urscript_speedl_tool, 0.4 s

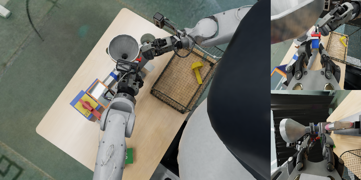R 33 828 324, -96 17 -23, 16 99 4, 37. L -5 820 249, 20 47 86, 98 0 -22, 23. Camera 1107, 0 98 20, 100 0 0

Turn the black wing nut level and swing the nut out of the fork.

speedl(in_tool([0.013, -0.009, 0.026, 0.12, -0.18, -0.02]), a=5) # right
rq_move(195) # right
speedl(in_tool([0.000, 0.000, 0.000, 0.00, 0.00, 0.00]), a=5) # left
rq_move(255) # left
